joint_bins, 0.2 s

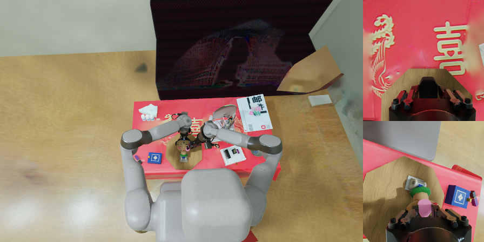R joints 10 54 -76 85 -44 42 -21, 407 -6 165, -13 47 -87, -20 85 49, 24. L joints -14 -75 75 -70 -147 28 -57, 538 16 154, 14 -2 -99, -8 -100 1, 38. Camera 37 33 1491, 41 0 -91, -3 -100 -2

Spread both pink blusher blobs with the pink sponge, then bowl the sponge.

132 113 127 147 128 124 121 53 128 128 128 128 128 128 128 98
